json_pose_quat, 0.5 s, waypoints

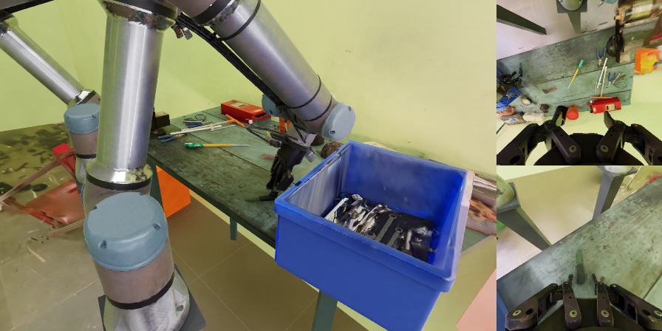R 422 -132 32, -32 17 -93, 46 89 0, 42. L 376 348 424, 47 -3 -88, 3 100 -1, 88. Camera -23 -685 503, 48 74 -48, 84 -54 1
{"right": {"position": [0.422, -0.132, 0.032], "rotation": [0.180, -0.230, -0.955, -0.045], "gripper": 0.042}, "left": {"position": [0.376, 0.348, 0.424], "rotation": [0.245, 0.014, 0.969, -0.011], "gripper": 0.088}}

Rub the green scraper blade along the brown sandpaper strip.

{"right": {"position": [0.425, -0.132, 0.027], "rotation": [0.185, -0.231, -0.954, -0.047]}}
